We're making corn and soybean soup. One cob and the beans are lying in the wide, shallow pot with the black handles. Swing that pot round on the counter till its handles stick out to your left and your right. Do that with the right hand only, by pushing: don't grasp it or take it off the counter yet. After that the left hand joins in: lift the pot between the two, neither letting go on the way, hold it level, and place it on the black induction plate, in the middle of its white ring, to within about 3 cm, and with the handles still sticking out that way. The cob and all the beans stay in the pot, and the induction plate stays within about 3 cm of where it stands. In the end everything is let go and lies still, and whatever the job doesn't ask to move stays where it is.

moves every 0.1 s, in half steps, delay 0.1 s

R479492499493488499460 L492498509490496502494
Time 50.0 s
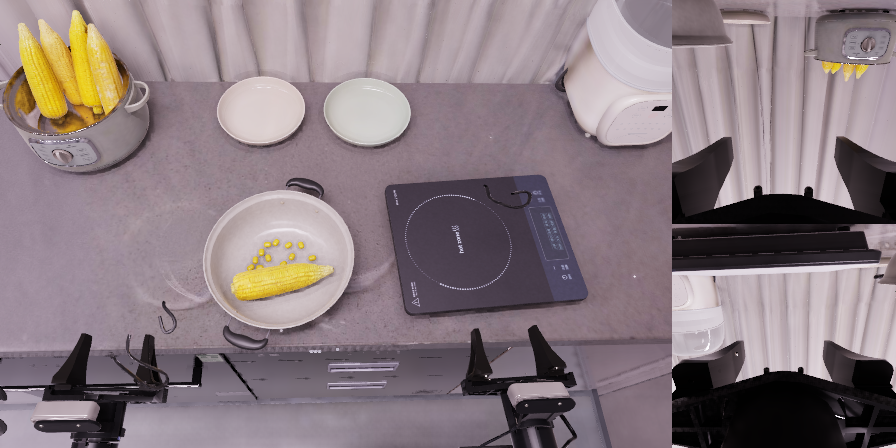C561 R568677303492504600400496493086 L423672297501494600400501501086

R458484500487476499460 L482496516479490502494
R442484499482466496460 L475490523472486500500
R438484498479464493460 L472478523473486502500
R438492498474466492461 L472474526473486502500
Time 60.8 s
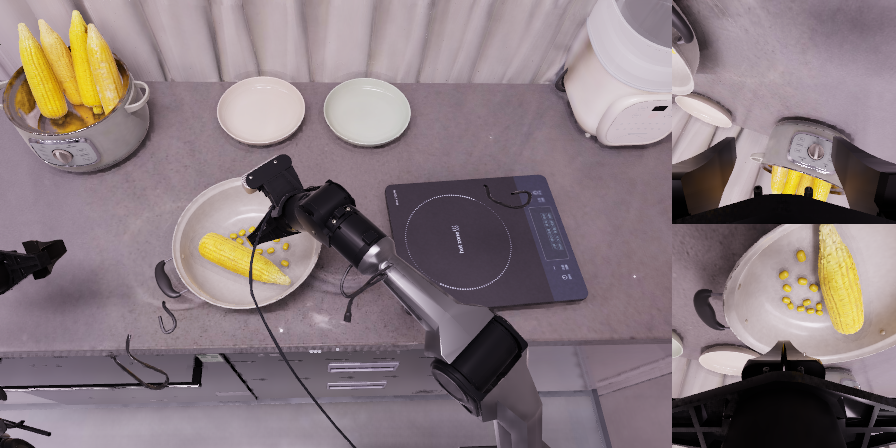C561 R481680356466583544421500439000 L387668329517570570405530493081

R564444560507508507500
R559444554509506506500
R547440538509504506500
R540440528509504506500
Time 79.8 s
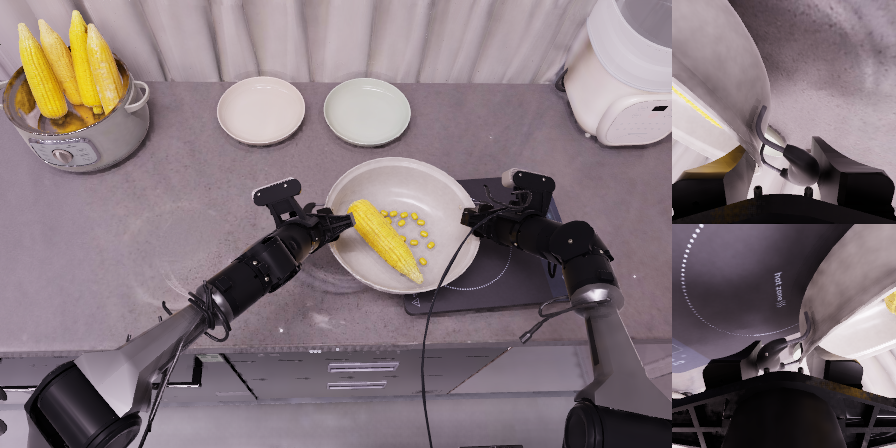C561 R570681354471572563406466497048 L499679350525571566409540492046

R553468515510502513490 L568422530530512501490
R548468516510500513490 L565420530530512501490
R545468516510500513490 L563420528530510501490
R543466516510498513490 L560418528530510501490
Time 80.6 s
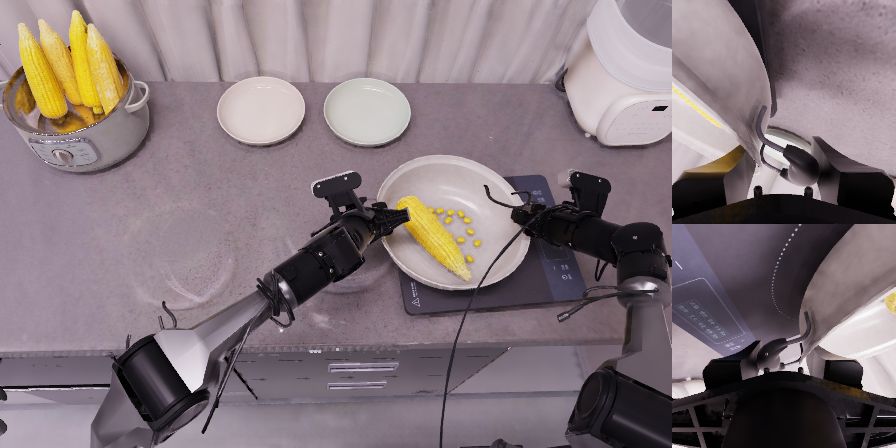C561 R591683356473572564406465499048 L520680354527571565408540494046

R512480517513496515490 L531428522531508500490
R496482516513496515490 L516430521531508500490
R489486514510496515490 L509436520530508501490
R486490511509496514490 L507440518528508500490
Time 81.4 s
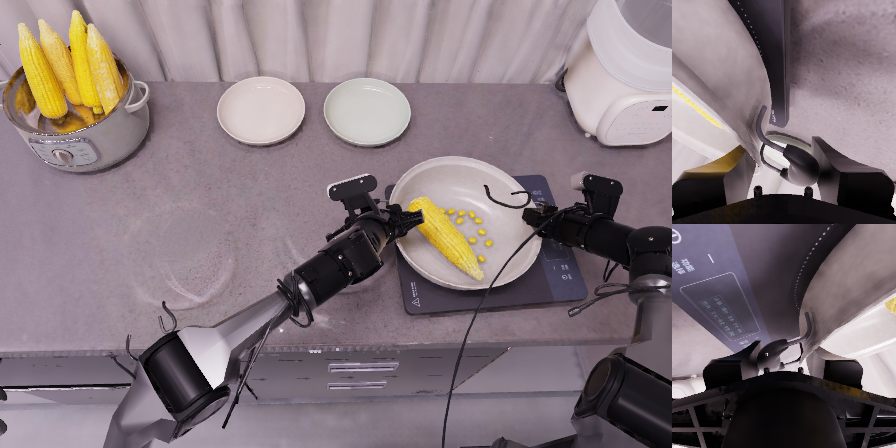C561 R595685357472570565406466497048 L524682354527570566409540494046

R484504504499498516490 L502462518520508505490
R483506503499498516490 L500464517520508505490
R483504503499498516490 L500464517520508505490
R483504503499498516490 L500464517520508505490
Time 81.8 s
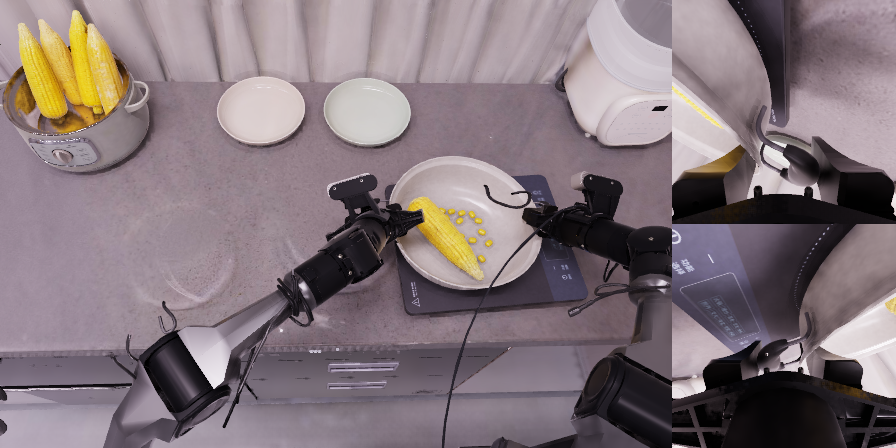C561 R595685357472570565406465497048 L524682354527571566409540494046

R483504503499498516490 L500464517521508504490
R483504503499498516490 L500464517521508504490
R483504503499498516490 L500464517521508504490
R484504504500496514490 L500464517521508504490
R486504503499498513490 L500464517520506505490
R486504503499498513490 L500464517520508505490
R486504503500498511490 L500464517521508504490
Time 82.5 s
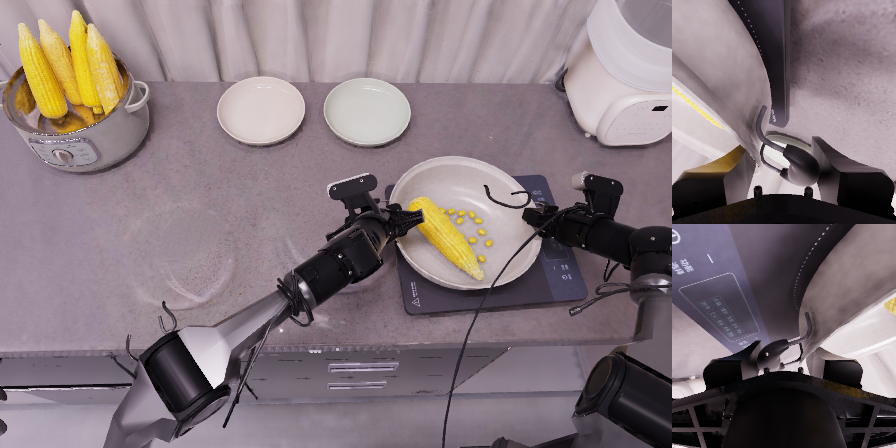C561 R595685357471570565407464497047 L524682354527571566409540494046

R486504503499498510490 L500464517521508504490
R486504503499498510490 L500464517521508504490
R487500502500500511533 L499460518521508504535
R490494502499500510533 L496454518521508504535
R490494502499500510528 L496454518521508504529
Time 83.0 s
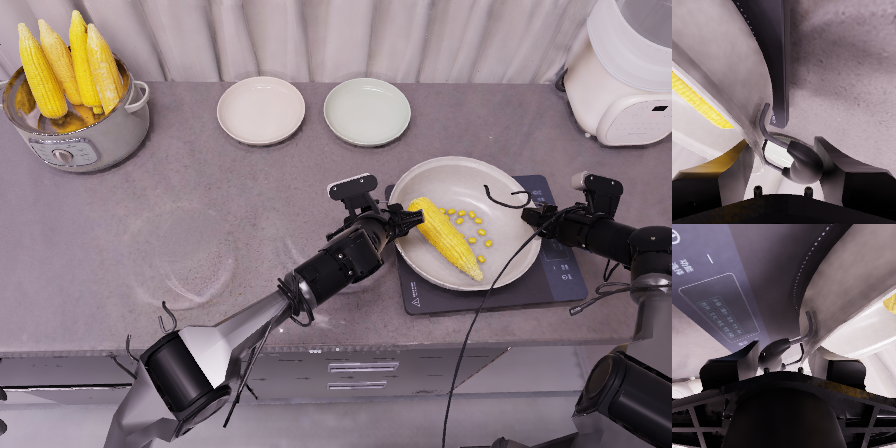C561 R595686357470570565407463497072 L525684354526572564408539494070

R489490500500498508508 L495442520523506503509
R498468470500498508500 L484416496523506503500
R508446441500498508500 L473394473523506503500
R509440422502498510500 L467378457524504504500
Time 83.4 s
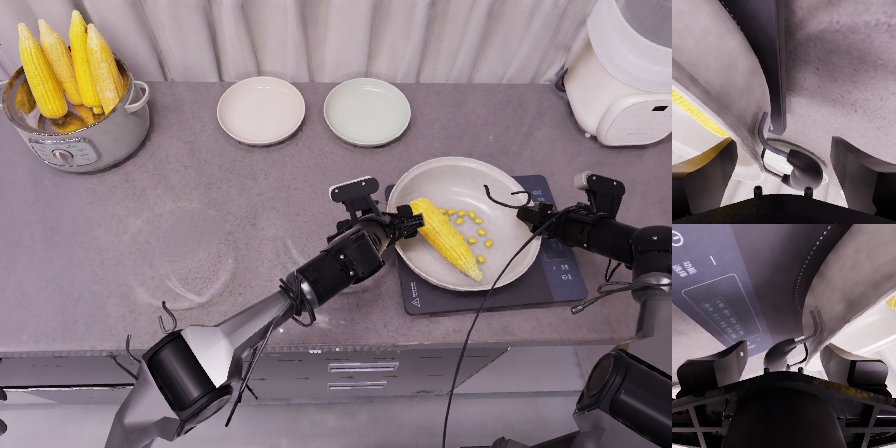C561 R597684354470570565407463498080 L524683351526573564408538494079

R503442419502496510500 L467374454525504503500
R495458428502496510500 L467388462524504501500
R487476451500494508500 L473412485524502501500
R481488471500494508500 L473420493524502504500
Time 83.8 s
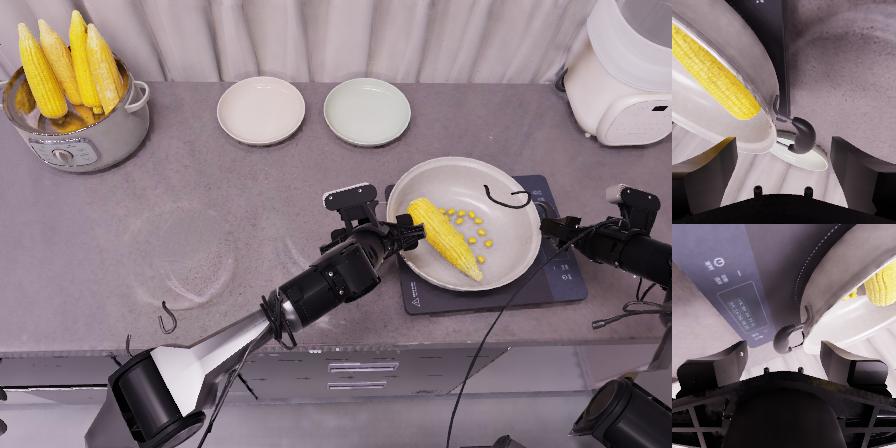C561 R600676344471570565408462499080 L522672341527572564408538496079

R480494486500494508500 L476426496524500504500
R480496492500496508500 L476426496524500504500
R480494492500496508500 L476426499524500504500
R482494493500496508500 L476430505524500501500
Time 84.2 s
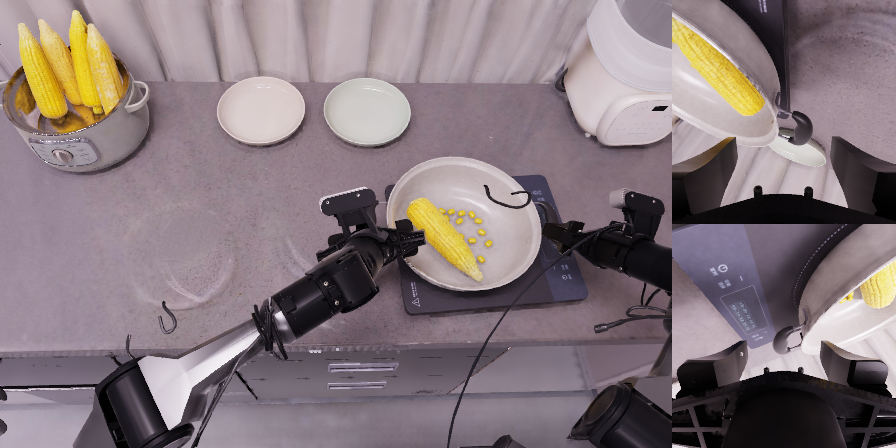C561 R600676343470570565408462499080 L521668337527573563407537496079

R482494493500496508500 L477434509524500501500
R482494493502496510500 L479436510524500501500
R480494495502496510500 L479438510524500504500
R480494495502496510500 L477438509524500504500
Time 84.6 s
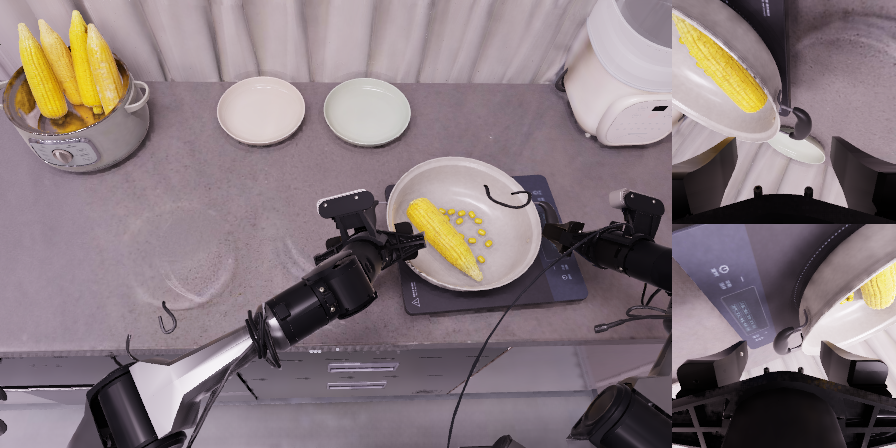C561 R600676343470570565408462499080 L520666335527573563407537496079

R480494495502496510500 L479440513525500503500
R480494495502496510500 L480440517525500503500
R480494495502496510500 L482446521525500503500
R483494495501496507500 L482450524524500501500
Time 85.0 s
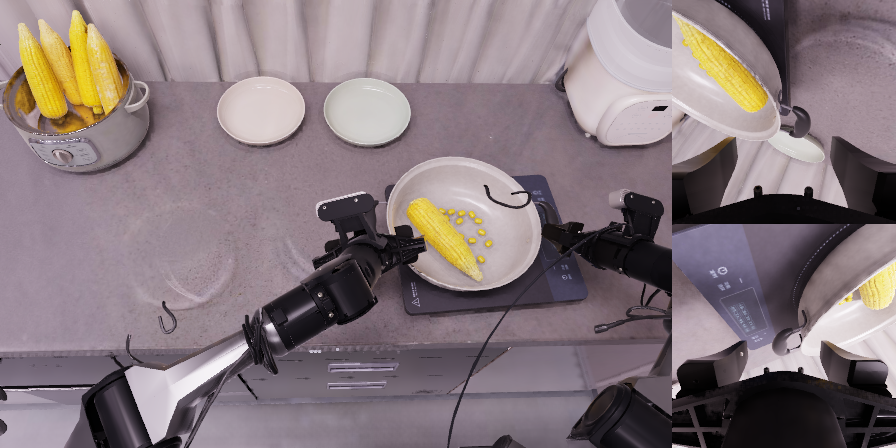C561 R599676343469570564408460498080 L520665333526573563407537496079

R489494497 L483448526524500501500
R494494497 L483448526524500501500
R497496500 L483448526524500501500
L483448526524500501500
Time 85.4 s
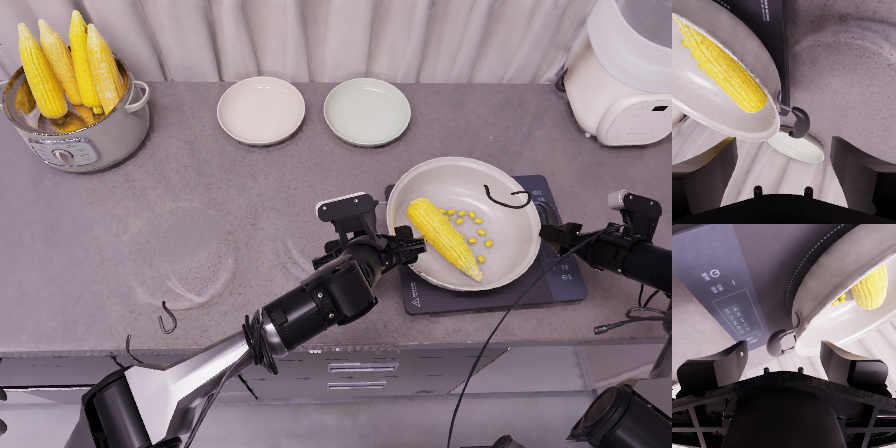C561 R598675342467569564409459497080 L520665333526573563407537496079

L483448526524500501500
L485454524523500503500
L486458523521500501500
L486460523521500501500
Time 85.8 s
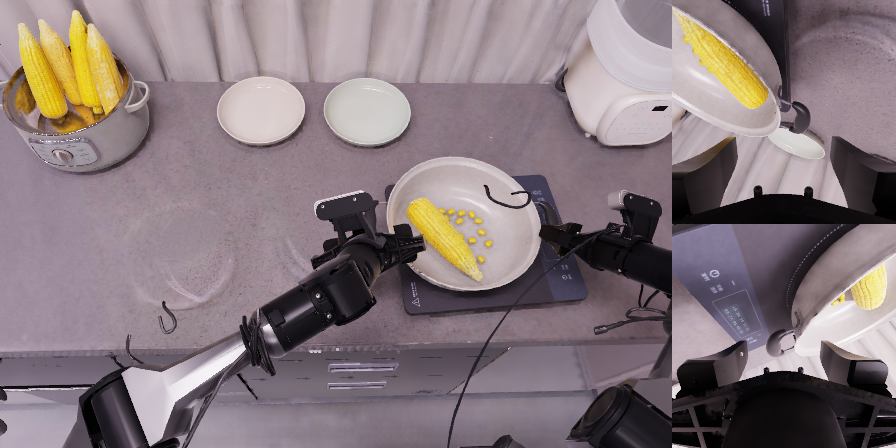C561 R598675342467569564409459497080 L519663333527572564407537497079

L486460523521500501500
L488462524520500503500
L489464523520500503500
L489464523520500503500
L489464523520500503500
L489464523520500503500
L489464523520500503500
L489464523520500503500
L489464523520500503500
L489464523520500503500
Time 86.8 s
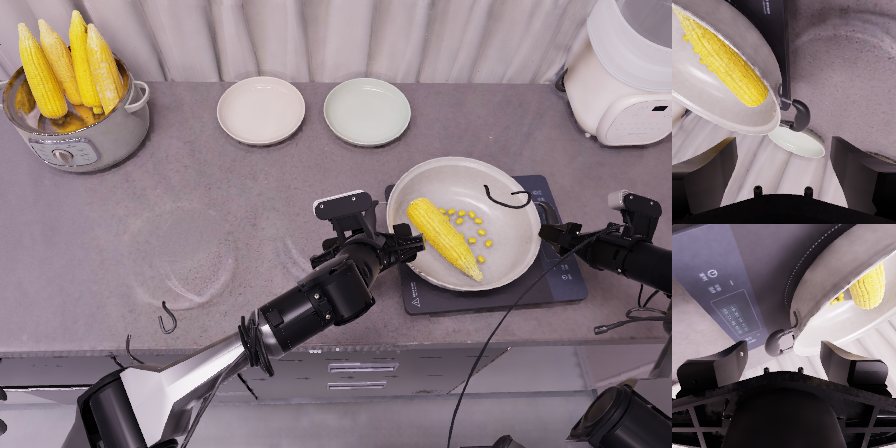C561 R598675342466569564409458497080 L519662334526571565407537497079

L490466521518500501500
L492474517516500501500
L494484511510500501500
L494492509506500503500
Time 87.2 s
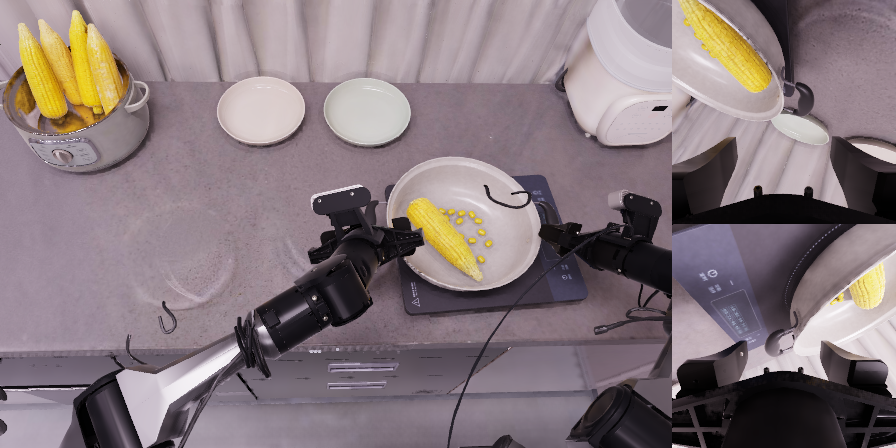C561 R598675342466569564409458497080 L518659336527567569407538500079

L496496507
L496494507
L496496507
L496496507
L496496507
L496496507
L496496507
L494496506
L496496504
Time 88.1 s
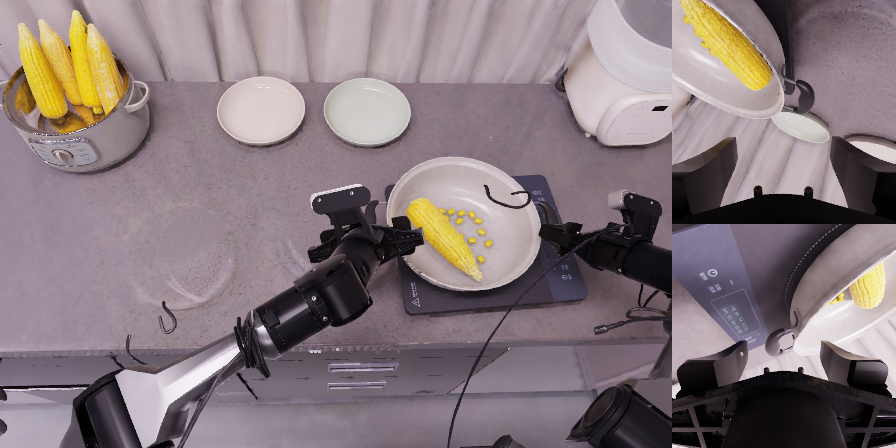C561 R598675342467569564409458497080 L518659336527567570407537500079

L496498504
L496498504
L496498504
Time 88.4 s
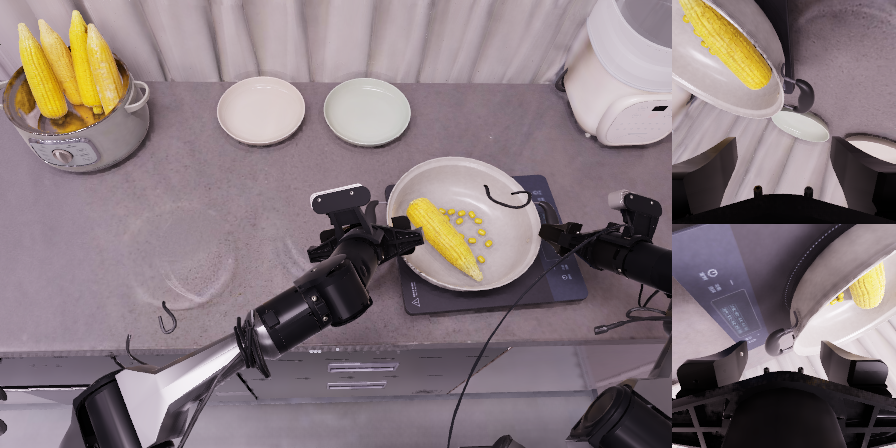C561 R598675342467569564409458497080 L518659336527566570407537500079

done
